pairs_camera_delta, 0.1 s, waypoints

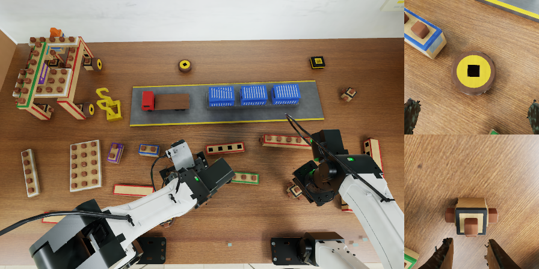R 290 152 697, 2 35 94, 54 79 -31, 27. L -66 86 741, -31 -31 90, 90 -41 17, 86. Camera 785, -1 -36 -93

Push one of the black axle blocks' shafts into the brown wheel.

R: position x=+0 y=+10 z=+25 rotation rx=-0.6 ry=-0.2 rz=-1.0 grip=-1 | L: position x=+0 y=+0 z=+0 rotation rx=+0.4 ry=+0.3 rz=+0.1 grip=+1
